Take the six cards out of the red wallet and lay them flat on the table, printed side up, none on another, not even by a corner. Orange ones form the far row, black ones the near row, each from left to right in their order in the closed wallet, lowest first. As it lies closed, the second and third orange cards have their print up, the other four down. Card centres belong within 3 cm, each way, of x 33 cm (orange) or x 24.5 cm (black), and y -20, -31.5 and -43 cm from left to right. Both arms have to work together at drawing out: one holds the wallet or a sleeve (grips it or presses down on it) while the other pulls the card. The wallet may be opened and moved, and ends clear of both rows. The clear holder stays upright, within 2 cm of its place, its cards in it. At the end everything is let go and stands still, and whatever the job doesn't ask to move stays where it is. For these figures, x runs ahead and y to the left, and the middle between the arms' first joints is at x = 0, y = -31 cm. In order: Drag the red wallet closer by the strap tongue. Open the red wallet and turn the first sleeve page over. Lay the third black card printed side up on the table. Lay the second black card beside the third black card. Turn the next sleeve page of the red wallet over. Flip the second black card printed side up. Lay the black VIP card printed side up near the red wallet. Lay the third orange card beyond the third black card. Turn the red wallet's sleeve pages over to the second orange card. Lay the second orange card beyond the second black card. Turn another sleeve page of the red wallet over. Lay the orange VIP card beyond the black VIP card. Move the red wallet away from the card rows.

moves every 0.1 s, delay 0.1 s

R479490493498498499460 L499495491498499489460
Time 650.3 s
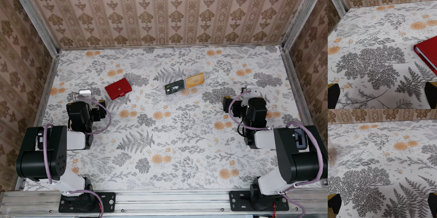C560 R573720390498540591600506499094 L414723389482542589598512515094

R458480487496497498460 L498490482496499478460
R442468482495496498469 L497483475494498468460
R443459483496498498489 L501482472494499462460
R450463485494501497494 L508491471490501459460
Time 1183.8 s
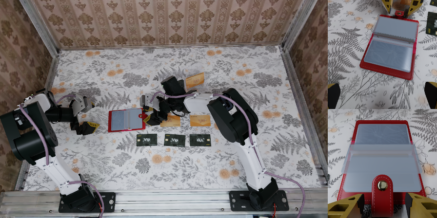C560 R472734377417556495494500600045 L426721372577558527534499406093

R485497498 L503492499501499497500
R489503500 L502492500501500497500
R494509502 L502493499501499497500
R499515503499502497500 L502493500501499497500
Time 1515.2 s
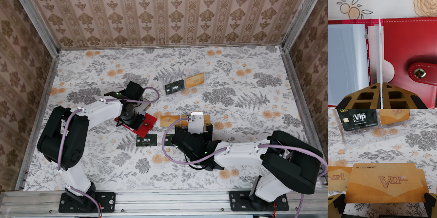C560 R522721360499551586600500501084 L465736369509598520584503445001

L515476505504502491505
L515476505504502491500
L515476505504502491500
L515476505504502491500
L515478506504502492500
L512484504503502494500
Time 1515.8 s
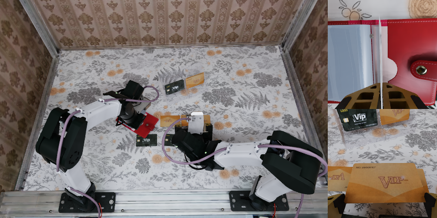C560 R522721360499551586600500501084 L466733370512597521584501445001

L507492502501501496500
L504498499
L504499500
L504499500
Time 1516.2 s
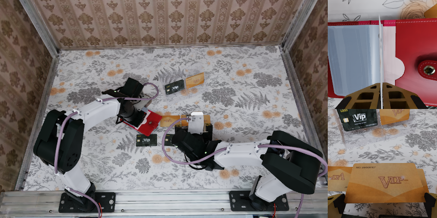C560 R522721360499551586600500501084 L468730371516596523583500445001

L503499500
L503498500
L503499500
L503499500
L503498500
L503499500
L503499500
L497492502500498499500
L491486503500495499500
R499500500 L485480505501492499500
R498500500 L482477506501491498500
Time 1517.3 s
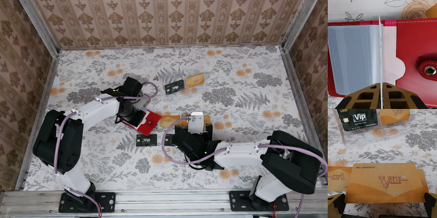C560 R522721360499551586600500501084 L466728371515596522584499446001

R488500502 L475483506500489499500
R477500504 L468490506500488499500
R466500506501501500500 L461497505499487499500
R462501506 L458501504499487499500
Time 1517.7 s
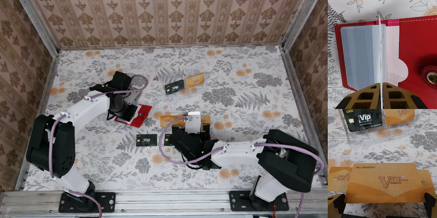C560 R518721360497551586600501503084 L458723374514596526589499455001

R464503506501503499500 L458504502498488499500
R466504506501503498500 L458508499497489500500
R467504506501504498500 L458510499497491500500
R467504505501503498500 L459510499497491500500
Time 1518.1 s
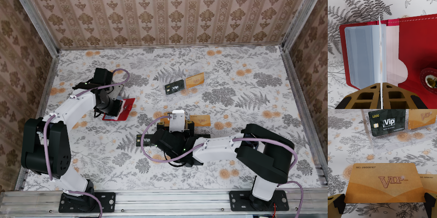C560 R504721363496550587600503503084 L443721377510595528595499470001

R467505505501503497500 L459509499498492499500
R468506505500503497500 L460509499498492499500
R468507505500504496500 L464511499498493499500
R469507505500504496500 L469513499498494499500
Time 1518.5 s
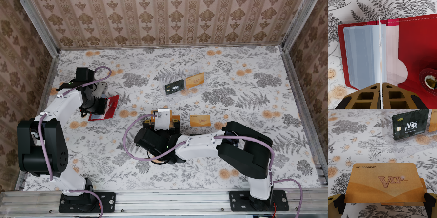C560 R490720365496548587600505502084 L428722379506595529598499483001

R482508502500503495500 L483513499498498499500
R486510501500503495500 L492517499
R488511502500503494500 L498520499498502499500
R485510503500502495500 L498521499498502499500
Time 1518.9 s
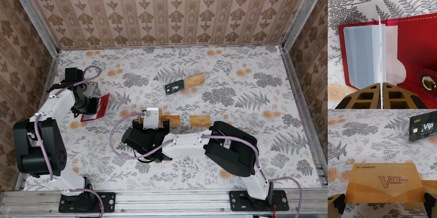C560 R481720366497548588600505501084 L422722379505595530599499487001

R488513501500502495500 L496525500
R493515501500502495500 L495526501
R497515501500502495500 L497524501
R498515501499502495500 L498522502
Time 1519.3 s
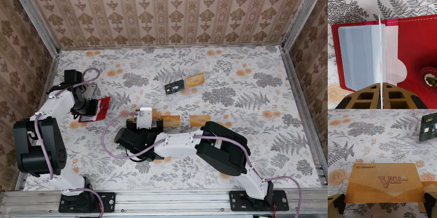C560 R476722367498547588600505500084 L420725378505596529599499487001

R498514501499501495500 L499520503
R497513501500501496500 L498521502
R497515501500501496500 L498521501
R496516501500501496500 L498521501
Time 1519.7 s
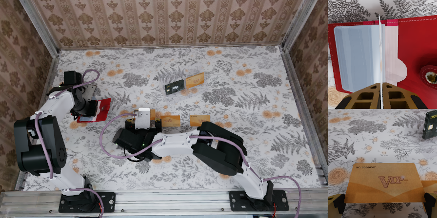C560 R475723367498548588600504500084 L420726378505596529599499487001

R496513501500501497500 L499519501
R497511500500501497500 L500518501
R498509500 L501517501
R499509500 L501516501
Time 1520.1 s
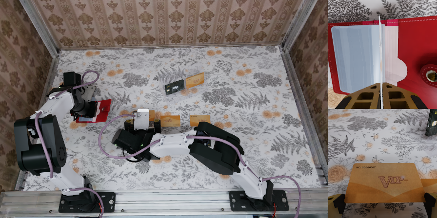C560 R474725368499548588600503500084 L419727379505596529599499487001

R500509500500501497500 L501516501
R501509500500501497500 L501516500
R501509500500501497500 L501516500
R501509500500501497500 L501516501
R501509500500501497500 L501516500
R501509500500501497500 L501516501
R501508500500501497500 L501516500
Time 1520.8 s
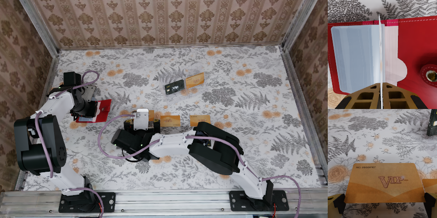C560 R473726368499548588600503500084 L419727379505596529599499487001

R501505499 L501516501
L501516500
L501516500
L501516500
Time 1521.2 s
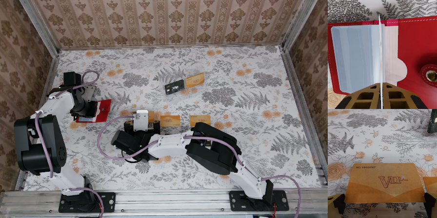C560 R473728368500548588600502499084 L419727379505596529599499487001

L501516500
L501516500
L501514500
L500508501
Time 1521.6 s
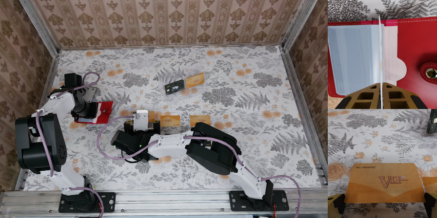C560 R474727368500548588600501499084 L419730378506596528599498486001

L500502502
L500500502
hold
hold
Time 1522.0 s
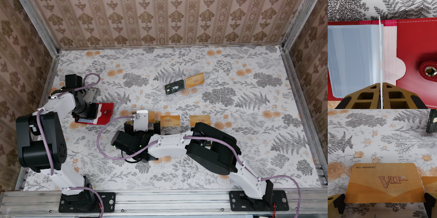C560 R474728368501548588600500499084 L419731379506596528599498486001

hold
R500505501 L501502500
R500510502499500501500 L502504500
R501514502498500501500 L502505500
R500514503498500502500 L503506500
R500512503498500503500 L503505500
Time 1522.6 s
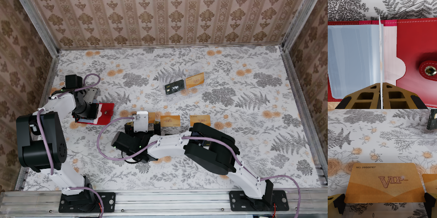C560 R474730368502549587600499499084 L419732379506596528599498486001

R499511503498500504500 L503504500
R498511502498499504500 L502504499
R497510502498499504500 L502504499
R498510502498499504500 L501504499
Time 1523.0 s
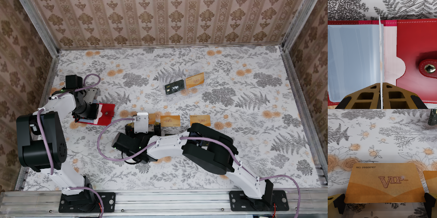C560 R474732367502549587600498499084 L419732379506596528599498486001

R498510502498499504500 L501504499
R498510501498499504500 L502504499
R499510501498499504500 L502504499
R499509501498499504500 L502504499
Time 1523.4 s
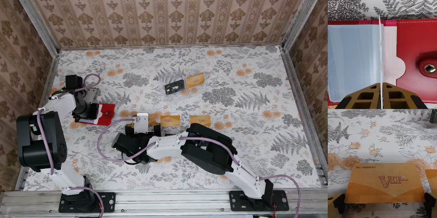C560 R474733368502549587600498499084 L419732379506596528599498486001

R499509501498499504500 L502504499
R500509501498499503500 L502504500
R500509501497499503500 L502504500
R500509501497499503500 L501503499
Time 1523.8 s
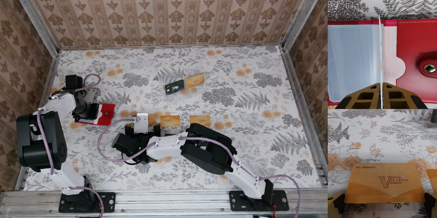C560 R474734368502549587600499499084 L419732379506596528599498486001

R500508501497499503500 L501504499
R500508501498499503500 L501503500
R501508501498499503500 L501504499
R501508501498499503500 L501504499
R501508501498499503500 L501504499
R501508501498499502500 L501504499
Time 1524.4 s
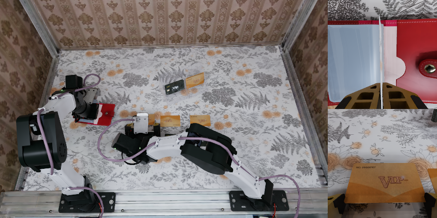C560 R474734368501549587600500499084 L419732379506596528599498486001

R501508501498499502500 L501504499
R501508501498499502500 L501503499
R501508501498499502500 L501504499
R501508501498499502500 L501504499
R502508501 L501503499
R502506501 L501503499
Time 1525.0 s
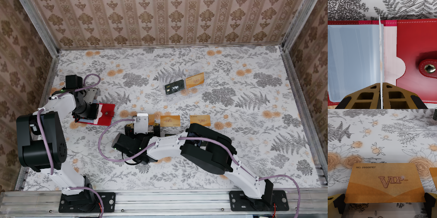C560 R473734367500549587600501499084 L419732379506596528599498486001

R501503502 L501503499
L501504499
L501504499
L501503499
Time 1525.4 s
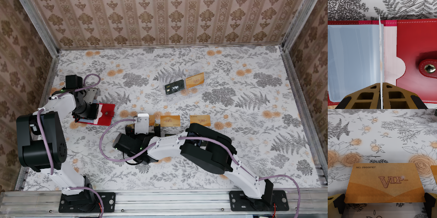C560 R473735368500550586600502499084 L419732379506596528599498486001

L501503499
R501501501499500500514 L501503499499500500535
R501501500499500500510 L501503499499500500535
R501501500500500500507 L501502499499500500521
hold
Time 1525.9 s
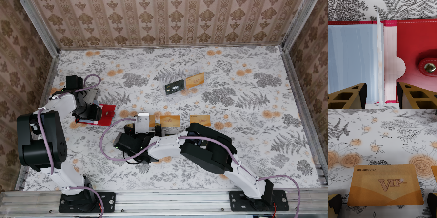C560 R474736368499551586600502499093 L419733379506596528599498486034

hold
L501500499
L501500498
L501500498
R500498500 L501499498
R500497500 L501499498
R500490500 L501492498
R500482500 L501485498
R500473501 L501474498
R500464501 L500463499
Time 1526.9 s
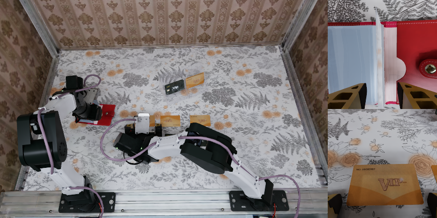C560 R474736368500551586600502499093 L419733379506596528599498486035

R502453500498500500500 L500453500
R503441500497500502500 L500448498
R509431498492500503500 L499447492
R518428494487500503500 L497449486
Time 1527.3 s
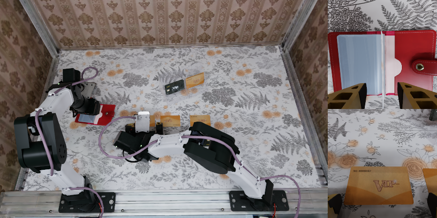C560 R475731368501553585600498500093 L419724381506595529599498486035

R525431490482500502500 L496450479
R531436486479500500500 L494449474
R533441482477500499500 L492448471
R536444479477499498500 L493448470
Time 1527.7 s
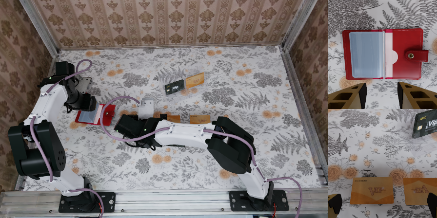C560 R480714367500565576600501499093 L418712378506595529599498486035

R529458481482499497500 L496460476
R522471484488499498500 L499473481
R514481486493499498500 L501484485
R510485489496500499500 L501486488
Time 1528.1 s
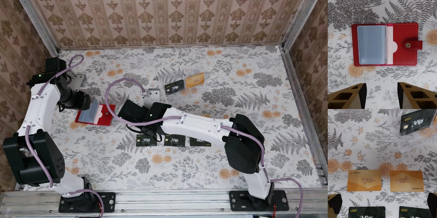C560 R486705365501576565600499499093 L416704374506596529599498486035

R507482492 L500486491
R505481494 L500485492
R504480494 L500485493
R504480495 L500485493
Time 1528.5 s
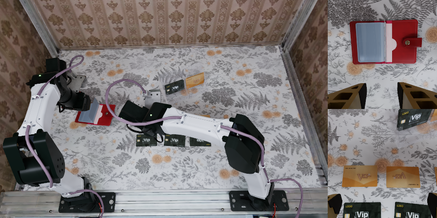C560 R487706364503577564600497500093 L416704374506596528599498486035

R504480495 L500485493
R504480495 L500485493
R503480495 L500486494
R503480495 L500489495
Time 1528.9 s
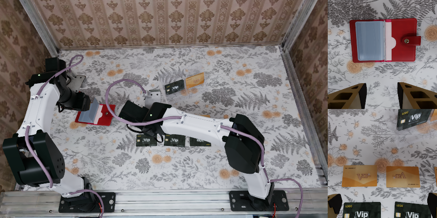C560 R487706364503577564600497500093 L416703373506596527599498486035

R504480495 L500494497
R503479495
R503480495
R503480495
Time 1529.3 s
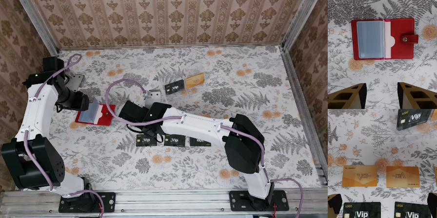C560 R487706364503577564600497500093 L417700371506596528599498486035

R503479495499500503500
R503479495500500503500
R503479495
R503479495
R504479495
R504479495
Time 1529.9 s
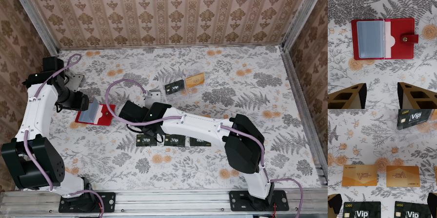C560 R487707364503577563600497500093 L416700371506596528599498486035

R503479496500500503500
R502480496500500503500
R502480496500500503500
R500500500500500500500 L500500500
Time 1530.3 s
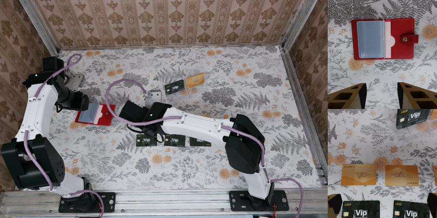C560 R488706363503578563600497500093 L416700371506596528599498486035

hold
hold
hold
hold
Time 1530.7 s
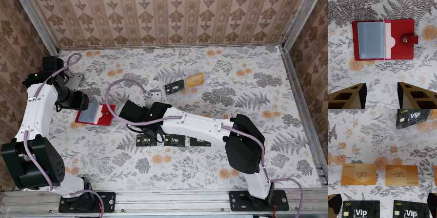C560 R488706363503578563600497500093 L416700372506596529599498486035

hold
R516497497 L500500494
R530494494499500500500 L499497489
R541489492 L499495484
R542477494500500504500 L500493480
R538472495501499506500 L501491478
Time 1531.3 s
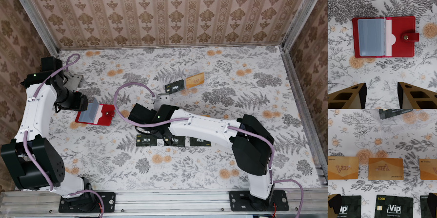C560 R498709361508580560600492498093 L416699370506596528599498486035

R537477495501498505500 L501493476
R538483494500497504500 L501497475
R538486493500497503500 L501499474
R537485493500497503500 L502499474
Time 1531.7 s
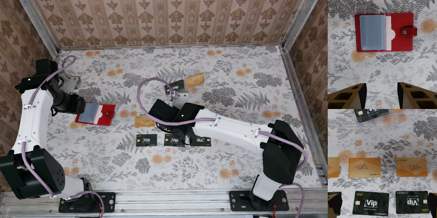C560 R513703359507580560600494496093 L415696366506595530599498486035

R537484493500496503500 L502498474
R537484493500496503500 L502497474
R538486492499496502500 L502498475
R539487491499496502500 L502499475
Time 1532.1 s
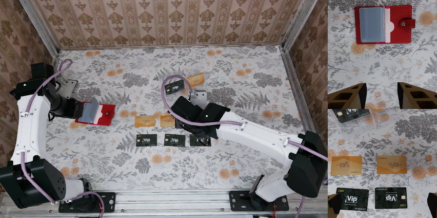C560 R526700357505580559600497496093 L415693360506595530599499486035

R540489490498496501500 L502499474
R541491488497496500500 L502499475
R542491487497495499500 L502501480
R542493485496494498500 L503504486
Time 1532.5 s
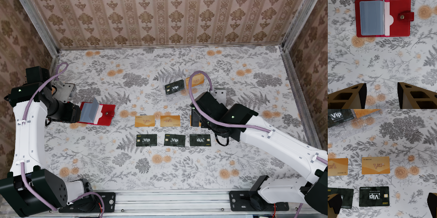C560 R539696356503580559600500494093 L414691355505595530599499486035

R540494485496494498500 L503506490
R527497487496494498500 L503507492
R521499488496493498500 L503506492
R518501489496493498500 L503506493
